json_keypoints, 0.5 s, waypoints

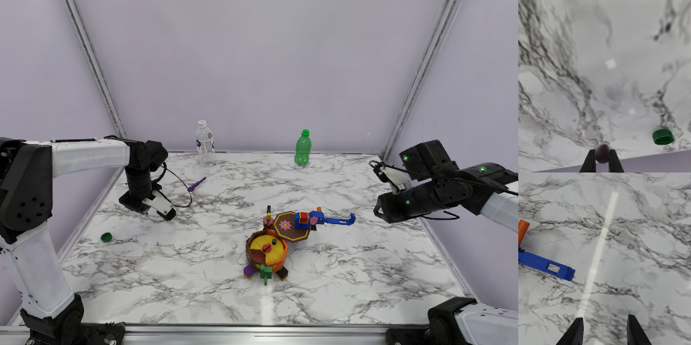R 247 -317 186, 51 14 -85, 27 -96 1, 29. L 338 351 76, 11 24 -96, -93 37 -2, 12. Camera -174 1 659, 77 -1 -64, 0 -100 1
{"right": {"points": [186.0, -333.9, 287.9, 240.7, -293.6, 185.9, 254.2, -341.2, 186.3]}, "left": {"points": [324.9, 322.9, 192.3, 323.5, 357.3, 76.2, 353.2, 345.4, 76.8]}}

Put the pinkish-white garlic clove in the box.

{"right": {"points": [186.1, -333.8, 287.9, 240.7, -293.6, 185.8, 254.2, -341.5, 186.3]}, "left": {"points": [305.6, 158.5, 228.4, 315.8, 182.5, 110.5, 337.4, 165.0, 112.0]}}
